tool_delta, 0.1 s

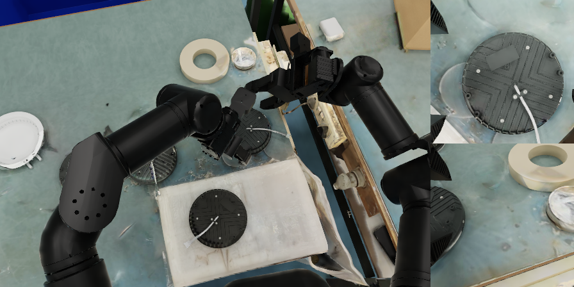R 107 832 461, -59 81 8, 80 59 -11, 62. L 29 864 317, 8 99 14, 85 1 -52, 94. Camera 889, 0 93 37, 100 0 0

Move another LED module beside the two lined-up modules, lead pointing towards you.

R502502499500500501499 L504507501500500500500
